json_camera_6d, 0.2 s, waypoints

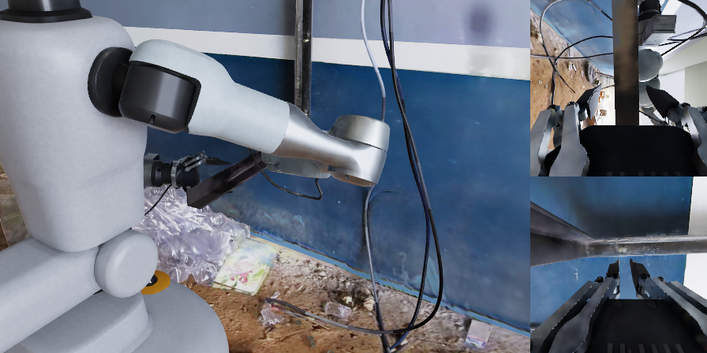R 114 -174 1414, 25 -39 88, 2 -91 -41, 18. L -91 4 1184, 99 6 -12, 0 -91 -42, 75. Camera 955, 0 -91 -42
{"right": {"position": [0.114, -0.174, 1.414], "rotation": [-0.967, -0.118, 0.226, 0.015, -0.912, -0.410], "gripper": 0.018}, "left": {"position": [-0.091, 0.004, 1.184], "rotation": [0.137, -0.419, 0.898, 0.003, -0.906, -0.423], "gripper": 0.075}}

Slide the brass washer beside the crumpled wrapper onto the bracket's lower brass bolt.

{"right": {"position": [0.124, -0.159, 1.383], "rotation": [-0.954, -0.186, 0.235, 0.092, -0.928, -0.361], "gripper": 0.030}, "left": {"position": [-0.091, 0.004, 1.184], "rotation": [0.136, -0.419, 0.898, 0.004, -0.906, -0.424], "gripper": 0.074}}
